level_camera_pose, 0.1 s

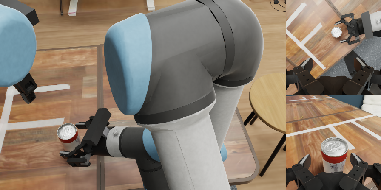R -199 681 369, -85 46 28, 31 -1 95, 85. L -254 422 344, 1 100 1, 81 0 -58, 85. Camera 740, 0 79 61, 100 0 0
R450670342415546528531499595085 L437605336501600501581500442085

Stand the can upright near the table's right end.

R449671343415545528531500595043
